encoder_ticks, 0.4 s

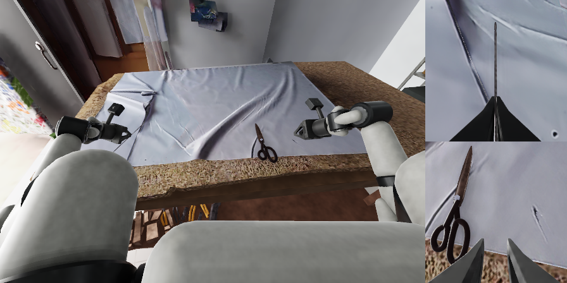R joints -1 38 16 -125 43 81 -11, 538 -285 113, 56 25 -79, 23 -96 -14, 23. L joints 2 48 19 -107 17 51 -47, 560 412 79, 62 -27 -74, -38 -92 2, 2. Torso joints 704. Base. Camera 64 59 551, 70 0 -72, 0 -100 1
2033,2475,2225,627,2534,2965,1927,23,2065,2593,2267,833,2237,2626,1512,2,704,0,0,2048

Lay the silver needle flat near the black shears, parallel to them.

2033,2475,2225,627,2534,2965,1927,24,2070,2530,2247,761,2245,2712,1587,0,704,0,0,2048
